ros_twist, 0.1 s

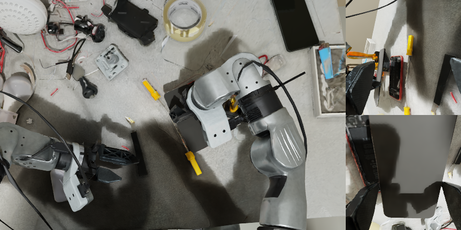R 297 -26 90, -5 21 -98, -45 87 21, 66. L 174 100 114, -16 -87 -47, -34 49 -80, 78. Camera 153 5 832, 18 0 -98, 1 -100 0

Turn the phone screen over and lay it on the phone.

right_twist: {linear: {x: 0.027, y: -0.007, z: -0.042}, angular: {x: -0.21, y: -0.07, z: 0.10}}
right_gripper: {position: 0.055}
left_twist: {linear: {x: -0.002, y: 0.008, z: 0.002}, angular: {x: -0.01, y: 0.07, z: 0.04}}
left_gripper: {position: 0.079}
